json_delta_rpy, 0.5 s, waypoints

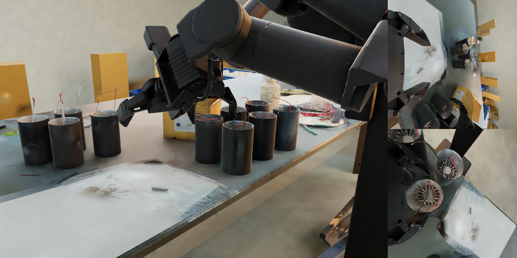R 318 58 99, -23 33 -91, 81 59 1, 108. L 255 345 204, 76 -19 -62, -25 -97 -1, 108. Camera -320 763 415, 67 -67 -31, -71 -71 0

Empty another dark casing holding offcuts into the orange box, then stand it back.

{"right": {"position": {"x": -2.7, "y": 0.4, "z": -15.7}, "rotation": {"roll": 0.0, "pitch": 0.3, "yaw": 0.0}}}
